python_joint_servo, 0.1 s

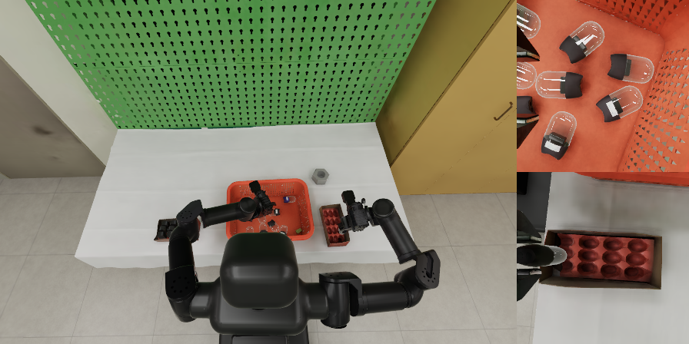R joints -23 -74 26 -101 -139 80 -64, 345 -395 194, 9 0 -100, 13 -99 1, 23. L joints -66 20 -93 -89 150 -8 80, 456 -5 107, 15 3 -99, 41 -91 3, 52. Camera -89 -21 1403, 53 3 -85, 1 -100 -2
right.servo_j([-0.406, -1.298, 0.450, -1.756, -2.423, 1.400, -1.111])
right.gripper.move(0.023)
left.servo_j([-1.153, 0.341, -1.620, -1.546, 2.614, -0.131, 1.392])
left.gripper.move(0.052)

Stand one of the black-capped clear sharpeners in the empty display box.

right.servo_j([-0.489, -1.284, 0.540, -1.668, -2.441, 1.417, -1.115])
right.gripper.move(0.000)
left.servo_j([-1.163, 0.321, -1.678, -1.527, 2.612, -0.161, 1.366])
left.gripper.move(0.054)
